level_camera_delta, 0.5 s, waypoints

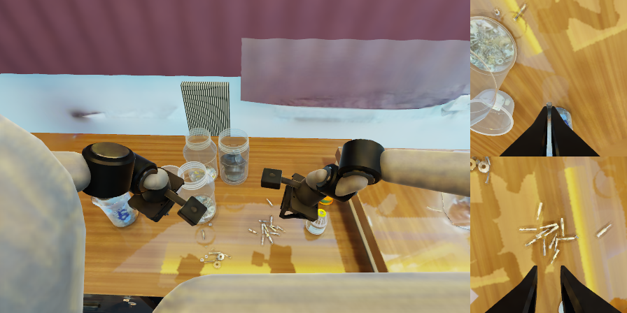R 122 514 309, -38 92 8, 24 1 97, 21. L -169 475 289, -9 99 8, -47 3 -88, 3. Base. Camera 628, 0 71 70, 100 0 0

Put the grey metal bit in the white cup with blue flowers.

R492510500500505498499 L476488502498497496497 B500500500
